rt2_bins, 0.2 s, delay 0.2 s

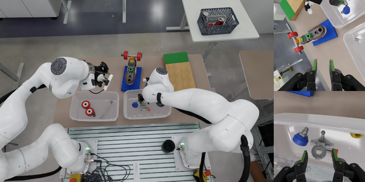R 288 -77 68, -17 25 -95, 8 -96 -26, 56. L 346 149 365, 37 -38 -85, -68 52 -52, 30. Camera -146 5 1179, 43 -3 -90, -5 -100 1

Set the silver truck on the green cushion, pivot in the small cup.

0 127 128 125 128 128 128 92 128 128 128 128 128 128 168
